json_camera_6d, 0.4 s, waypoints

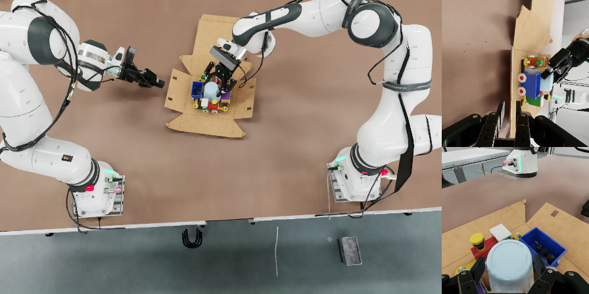R -42 -245 1211, -56 74 37, -72 -65 22, 77. L -263 -276 1225, 88 25 39, 45 -21 -87, 21. Camera 1139, -1 -31 -95
{"right": {"position": [-0.042, -0.245, 1.211], "rotation": [-0.407, 0.141, -0.902, -0.723, -0.653, 0.224], "gripper": 0.077}, "left": {"position": [-0.263, -0.276, 1.225], "rotation": [0.136, -0.945, 0.298, 0.448, -0.209, -0.869], "gripper": 0.021}}

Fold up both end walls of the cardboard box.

{"right": {"position": [-0.024, -0.277, 1.178], "rotation": [-0.418, 0.146, -0.897, -0.718, -0.658, 0.227], "gripper": 0.076}, "left": {"position": [-0.264, -0.276, 1.224], "rotation": [0.147, -0.944, 0.295, 0.446, -0.203, -0.872], "gripper": 0.020}}
